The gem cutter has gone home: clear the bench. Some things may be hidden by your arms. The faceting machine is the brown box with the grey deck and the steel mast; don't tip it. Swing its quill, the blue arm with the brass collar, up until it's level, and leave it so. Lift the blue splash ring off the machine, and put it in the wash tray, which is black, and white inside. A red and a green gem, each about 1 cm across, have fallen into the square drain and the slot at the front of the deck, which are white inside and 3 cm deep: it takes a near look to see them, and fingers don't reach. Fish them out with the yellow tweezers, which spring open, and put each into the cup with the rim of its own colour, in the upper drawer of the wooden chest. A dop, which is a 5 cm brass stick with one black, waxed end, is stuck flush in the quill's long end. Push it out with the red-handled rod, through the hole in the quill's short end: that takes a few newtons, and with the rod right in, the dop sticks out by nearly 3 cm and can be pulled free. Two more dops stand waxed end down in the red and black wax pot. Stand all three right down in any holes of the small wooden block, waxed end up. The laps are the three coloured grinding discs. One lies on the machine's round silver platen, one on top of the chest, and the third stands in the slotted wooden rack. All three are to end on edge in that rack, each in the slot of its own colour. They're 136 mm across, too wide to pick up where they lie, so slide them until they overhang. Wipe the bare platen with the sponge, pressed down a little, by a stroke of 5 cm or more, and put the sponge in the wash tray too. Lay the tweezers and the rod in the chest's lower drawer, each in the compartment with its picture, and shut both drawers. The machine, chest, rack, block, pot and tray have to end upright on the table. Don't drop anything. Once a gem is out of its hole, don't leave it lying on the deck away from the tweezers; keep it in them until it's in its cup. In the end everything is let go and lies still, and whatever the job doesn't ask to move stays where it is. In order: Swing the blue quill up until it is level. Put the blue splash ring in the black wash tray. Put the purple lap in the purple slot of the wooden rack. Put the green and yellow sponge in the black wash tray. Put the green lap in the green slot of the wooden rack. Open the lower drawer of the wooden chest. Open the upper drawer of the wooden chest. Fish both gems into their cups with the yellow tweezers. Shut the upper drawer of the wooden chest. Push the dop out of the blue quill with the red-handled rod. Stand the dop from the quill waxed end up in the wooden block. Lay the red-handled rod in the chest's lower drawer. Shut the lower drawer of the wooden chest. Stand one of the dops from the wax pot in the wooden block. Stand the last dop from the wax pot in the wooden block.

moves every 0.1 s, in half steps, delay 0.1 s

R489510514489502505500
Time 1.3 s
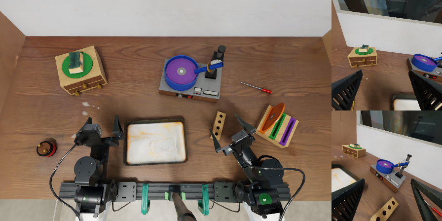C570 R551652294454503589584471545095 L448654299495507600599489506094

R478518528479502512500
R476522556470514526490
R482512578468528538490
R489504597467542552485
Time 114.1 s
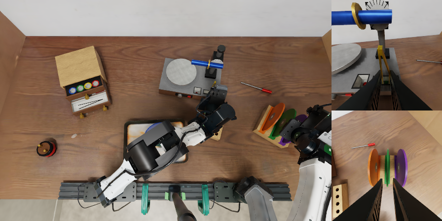C570 R617663293533580550584499446022 L553679339517529594598502481018

L501496502
L501496502
hold
hold
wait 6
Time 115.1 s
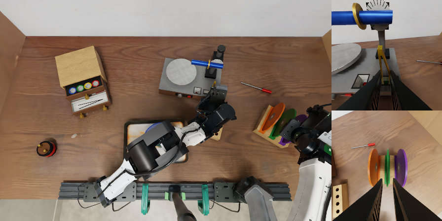C570 R617663293533580550584499446022 L553679339517529594598501482018

L501502502
L501506502
L501508502
L500506500
hold
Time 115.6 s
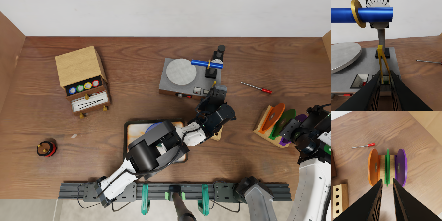C570 R617663293533580550584499446022 L553680339517528594598501482018

hold
hold
hold
L500500500501500497493
L500500500502500499493
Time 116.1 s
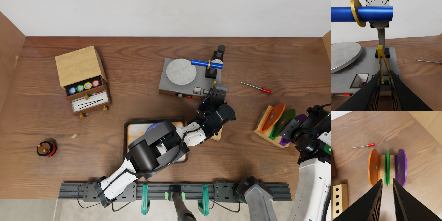C570 R617663293533580550584499446022 L553680339517528594598501482017

L500502500500500500495
L499506498
L499504498
L500498500500500500506
L503490501
L506476504503500496500
L509462505505500493500
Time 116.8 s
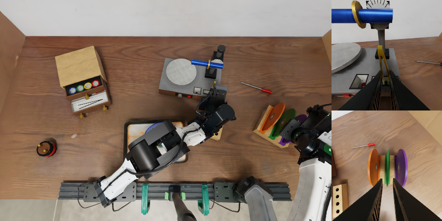C570 R617663293533580550584499446022 L553680339517527595598500482015

L509442505505500491500
L510426506506500490500
L510414506506500490500
L509406505506500490500
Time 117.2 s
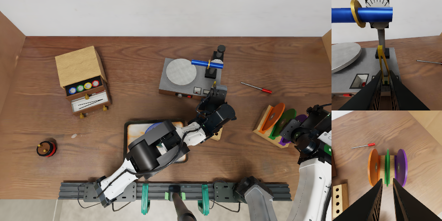C570 R617663293533580550584499446022 L553680339517529594598501482015

L510404506507500488500
L512406505509500487500
L510418506509500487500
L509426505507500488500
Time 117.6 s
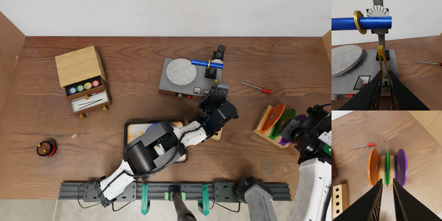C570 R617663293533580550584499446022 L553677339517529594598502482015

L509428505507500488500
L509428505507500488500
L509432505507500488500
L506458504505500491500
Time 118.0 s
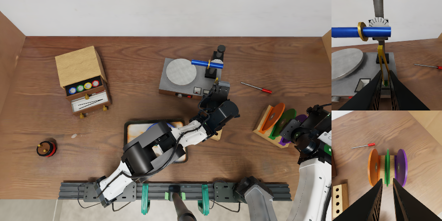C570 R617663293533580550584499446022 L554671339517527595598499482015

L503488501
L499510498
L499514498
L499512498
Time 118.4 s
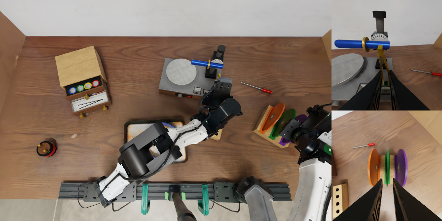C570 R617663293533580550584499446022 L555666340518525595598496482015

L499512498
L499512498
L499512498
L499512498
L497512499
L498512501
L484494495
L471476487499498503500
L429460492501492502500
L396434502504488498500
L368418507505484496500
L345418516505480497500
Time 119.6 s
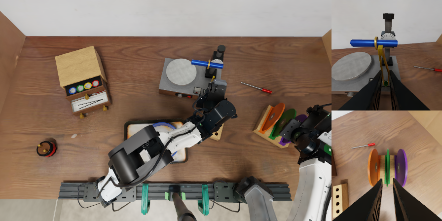C570 R617663293533580550584499446022 L546663337516527595599498484015

L338432515504480500500
L342450509502482504500
L343466506500484504500
L344474505500486504500
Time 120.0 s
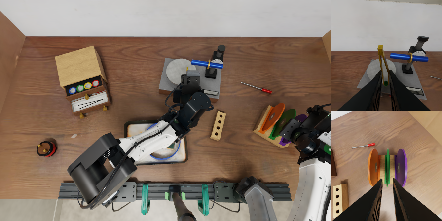C570 R617663293533580550584499446022 L520652339504524597600497497015

L346480504500488504500
L348486503501488506500
L350490503499490507500
L352492503499490507500
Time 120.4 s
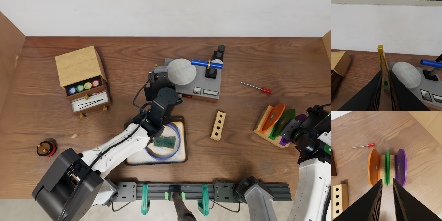C570 R617663293533580550584499446022 L496649340494524597600497507015

L356494502500490504500
L357500499500492504500
L359508498498494505500
L361510499498496505500
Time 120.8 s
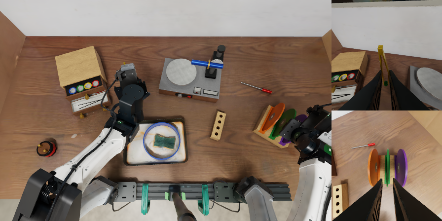C570 R617663293533580550584499446022 L466648340480524595598499521015

L366516499498496505500
L369520500498498505500
L372532498496500506500
L375540499496500506500
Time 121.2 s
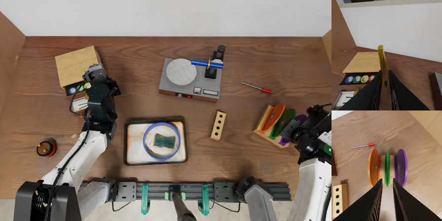C570 R617663293533580550584499446022 L439649340469523592595499532015

L381560503492502506500
L385576503489504505500
L405572502491506504500
L421562503493508504500
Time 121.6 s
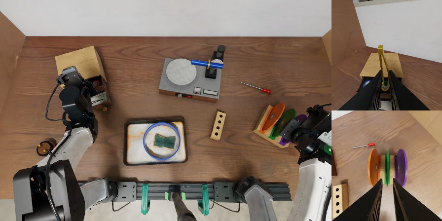C570 R617663293533580550584499446022 L418654341462522590592500539015

L457556503495510503500
L478548504496512502500
L497540504499512503500
L502538499497510504500
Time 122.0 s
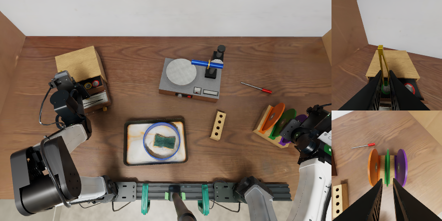C570 R617663293533580550584499446022 L407662342462522590592501539015

L505534496496508502500
L502528495496506502500
L500520496
L499520494
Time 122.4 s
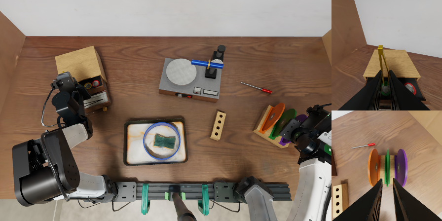C570 R617663293533580550584499446022 L408665342464521591593501537015

L498518492
L500518491
L499516494
L501510497
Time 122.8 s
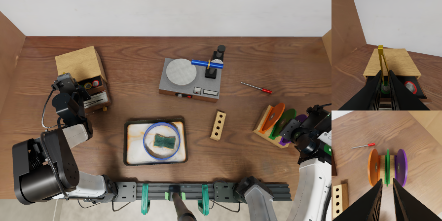C570 R617663293533580550584499446022 L408666342465522591593501536015

hold
hold
hold
hold
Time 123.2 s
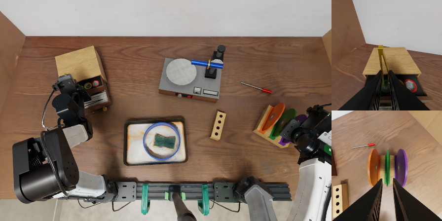C570 R617663293533580550584499446022 L408667341466523591594502535015

L499506498
L499514498
L499522498
L499526498
L498516501
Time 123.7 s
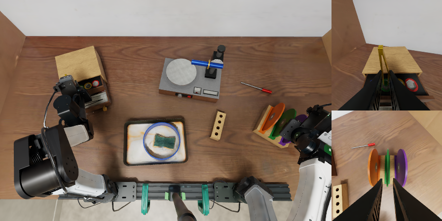C570 R617663293533580550584499446022 L408669341466522591594502535015

L498510501
hold
hold
hold
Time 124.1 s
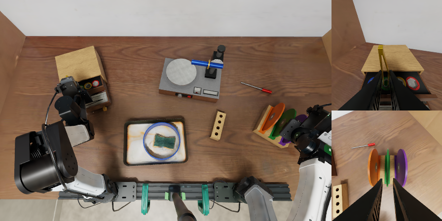C570 R617663293533580550584499446022 L408671341466523591594502535015

hold
L500498500500500500514
hold
L500498500500500500495
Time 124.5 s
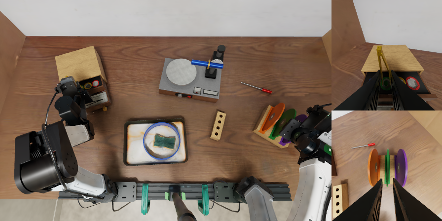C570 R617663293533580550584499446022 L408671341466523591594502535024

L500498500500500500488
L500498500500500500494
hold
hold
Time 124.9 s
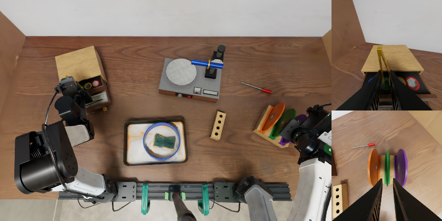C570 R617663293533580550584499446022 L408671341466523591594502535018

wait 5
L499492503
L500486504503500501500
L498472510508500503500
L497458513512500505500
L498440514513500505500
L499420516514500506500
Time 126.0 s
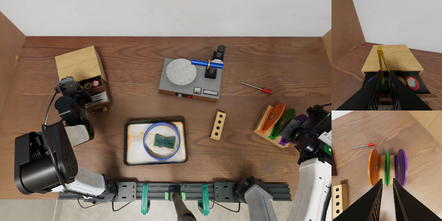C570 R617663293533580550584499446022 L408671341466523591594502535018

L514408515514502506500
L532406515514506506500
L572422511512510505500
L611434512511516504500
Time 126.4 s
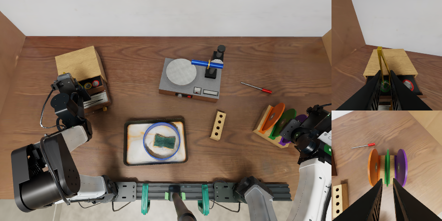C570 R617663293533580550584499446022 L410663341467522592594502533018

L637446506508518503500
L644466494503516501500
L643480488499512498500
L639484488501508497500
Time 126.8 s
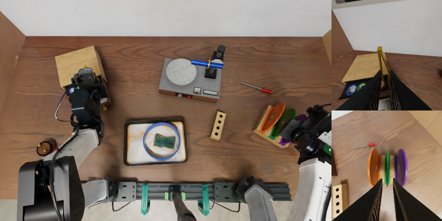C570 R617663293533580550584499446022 L435656343481520596598504518018

L632484488501506497500
L630488487500504496500
L628482488502504495500
L629470495506502495500
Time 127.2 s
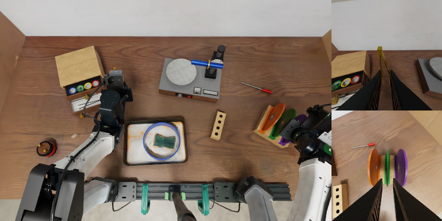C570 R617663293533580550584499446022 L460658340492525597600506506018

L631462503508502494500
L634470505505502493500
L633480504502502495500
L636482505501504493500
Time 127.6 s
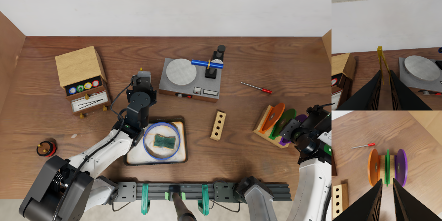C570 R617663293533580550584499446022 L482655339500525597600506498018

L638482504503504492500
L640484505503504492500
L642494504503506492500
L641502506503506492500
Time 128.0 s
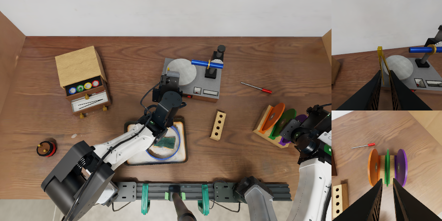C570 R617663293533580550584499446022 L509656339509527596599506489018

L633520508502506495500
L628536511500506496500
L601546511500504496500
L580548512500502496500
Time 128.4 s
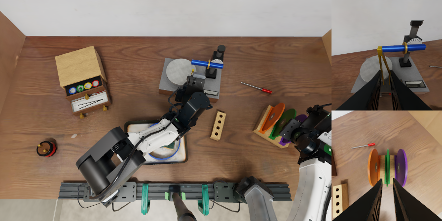C570 R617663293533580550584499446022 L530662340516529595598507482018

L548540507502498495500
L529532506505496491500
L519522502505496491500
L515520499505496491500
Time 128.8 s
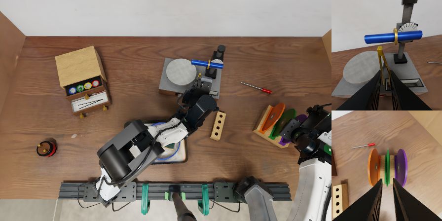C570 R617663293533580550584499446022 L536670342517530594598507480018

L513514498504496494500
L512512497504496494500
L511508495502498495500
L511508495
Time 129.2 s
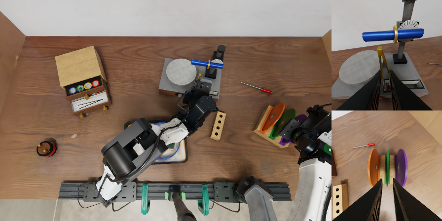C570 R617663293533580550584499446022 L537672342517528594598505481018

L511508495
L511508495
L509506496
L505500497
